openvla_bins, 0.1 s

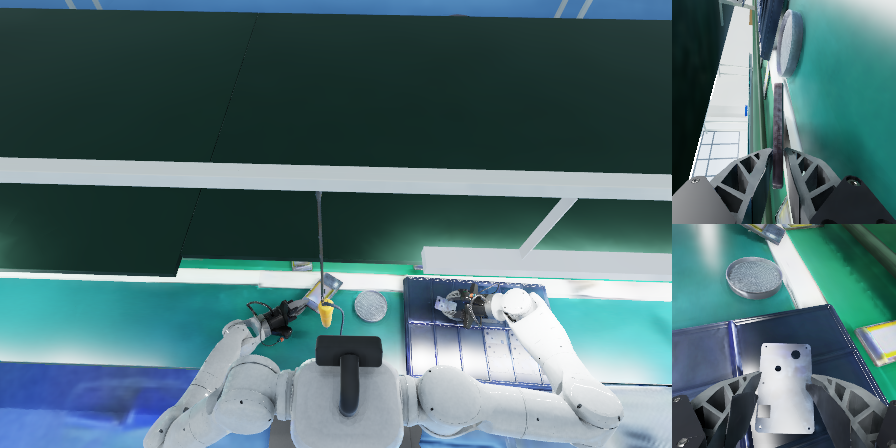R 380 277 1195, -60 15 79, 36 -83 43, 44. L -106 278 1246, 79 -32 52, -15 72 68, 8. Camera 1244, 0 -57 -82

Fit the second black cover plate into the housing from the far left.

104 109 142 126 129 138 0 128 128 128 128 128 128 0
